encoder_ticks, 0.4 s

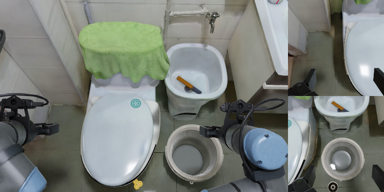R joints -73 -54 -113 -76 82 16, 375 -293 804, 46 0 -89, -2 -100 -1, 87. L joints -44 -53 -111 -84 71 41, 370 298 816, 48 3 -88, 1 -100 -3, 87. Camera 113 -49 1523, 47 1 -88, 2 -100 0
1216,1429,767,1178,2983,2226,87,1543,1443,790,1091,2861,2512,87

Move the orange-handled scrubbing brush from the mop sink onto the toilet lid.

1155,1350,778,1244,3028,2136,46,1543,1443,790,1091,2861,2512,87
